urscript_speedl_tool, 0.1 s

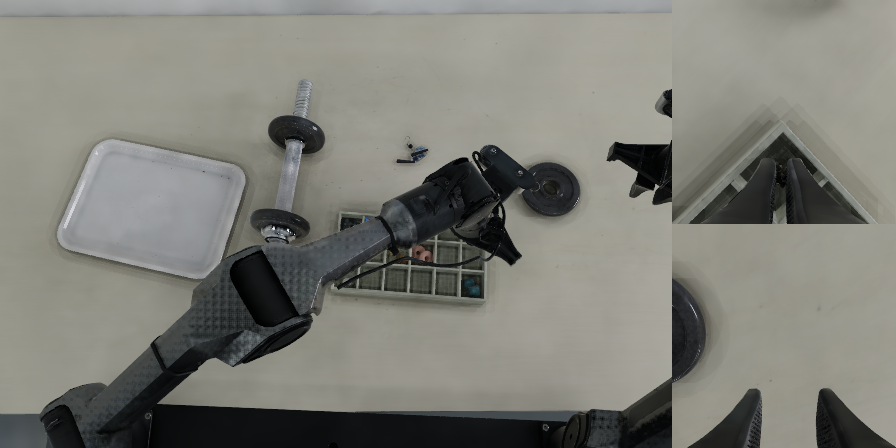R 433 749 336, 1 100 3, 93 0 -36, 26. L 200 806 304, 28 94 17, 64 -6 -77, 6. Camera 855, -1 93 36, 100 1 0

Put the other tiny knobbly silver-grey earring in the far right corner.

speedl(in_tool([0.000, 0.000, 0.000, 0.00, 0.00, 0.00]), a=5) # right
rq_move(190) # right
speedl(in_tool([-0.004, -0.001, 0.004, 0.00, 0.00, 0.00]), a=5) # left
rq_move(255) # left
